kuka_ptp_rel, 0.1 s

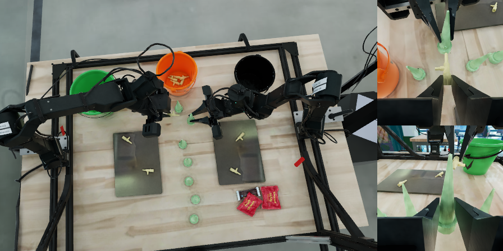R joints -19 106 28 61 -24 -7, 77 -40 102, -8 96 -26, 100 9 0, 17. L joints 19 96 68 -29 15 23, 90 45 138, -9 -58 -81, -99 15 0, 9. Camera -194 -6 1035, 25 -2 -97, -11 -99 -1

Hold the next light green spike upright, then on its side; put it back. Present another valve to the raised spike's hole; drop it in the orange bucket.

R: GRIP(0.0)
L: PTP_REL {A1 0.82, A2 1.69, A3 2.83, A4 -1.56, A5 -0.39, A6 -1.12}
L: GRIP(0.0)
